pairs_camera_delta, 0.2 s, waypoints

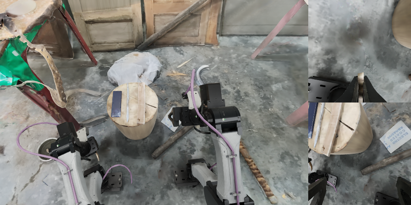R 105 53 679, -44 6 90, 90 -2 44, 89. L -283 217 810, 14 25 96, 88 -48 0, 4. Camera 968, -2 -52 -85

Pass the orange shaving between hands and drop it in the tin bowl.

L: position x=-43 y=+4 z=+26 rotation rx=-2.5 ry=-2.7 rz=+2.5 grip=-4
